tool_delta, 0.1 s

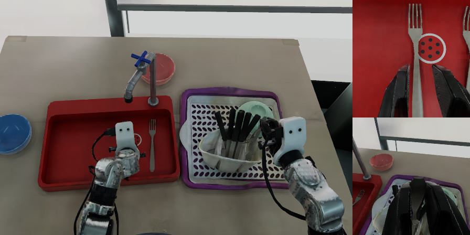R 242 592 360, -24 23 94, 97 -1 25, 14. L -99 831 411, -10 74 67, 99 -2 16, 24. Camera 885, 5 85 53, 100 -6 0

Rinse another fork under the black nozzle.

R497516501493495501486 L502497501502501501499
